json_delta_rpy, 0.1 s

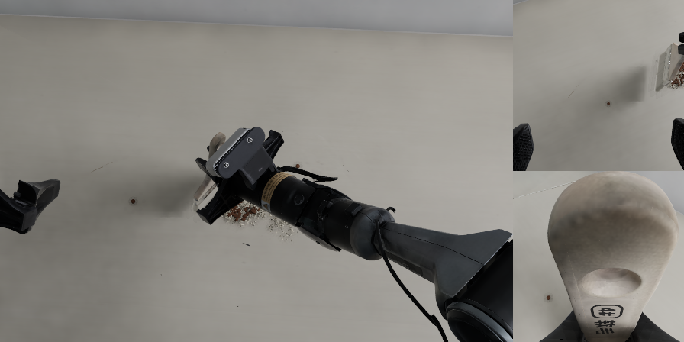R 340 77 160, 54 74 -41, 81 -59 1, 19. L 236 285 304, 62 -24 -74, -37 -93 0, 99. Camera -9 -11 835, 44 2 -90, 5 -100 0

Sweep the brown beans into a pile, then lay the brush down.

{"right": {"position": {"x": -0.5, "y": 8.4, "z": 3.0}, "rotation": {"roll": -0.9, "pitch": -0.7, "yaw": 0.3}, "grip": 0.00}}
